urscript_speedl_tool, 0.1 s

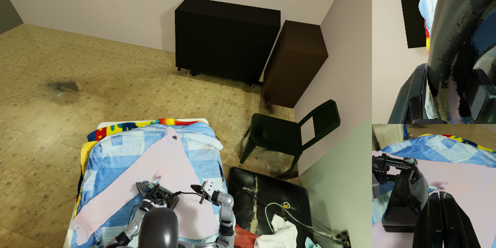R 59 900 337, -86 23 46, 48 1 88, 0. L -121 998 366, 36 28 89, -13 96 -25, 34. Camera 1107, 2 78 63, 100 -3 0

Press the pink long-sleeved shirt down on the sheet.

speedl(in_tool([-0.006, -0.001, -0.015, 0.00, 0.00, 0.00]), a=5) # right
rq_move(255) # right
speedl(in_tool([0.000, 0.000, 0.000, 0.00, 0.00, 0.00]), a=5) # left
rq_move(253) # left
